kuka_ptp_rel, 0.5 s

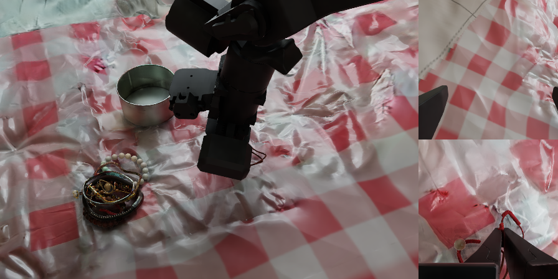R joints 13 108 74 -44 0 -27, 376 -222 40, 19 5 -98, 64 -76 8, 1. L joints -1 70 75 -44 -1 -1, 353 309 293, 78 1 -63, 1 -100 0, 86. Camera 125 16 465, 48 -41 -78, -64 -76 0

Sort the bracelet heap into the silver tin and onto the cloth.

R: PTP_REL {A1 0.12, A2 0.66, A3 -0.65, A4 1.29, A5 0.02, A6 0.09}
R: GRIP(0.0)
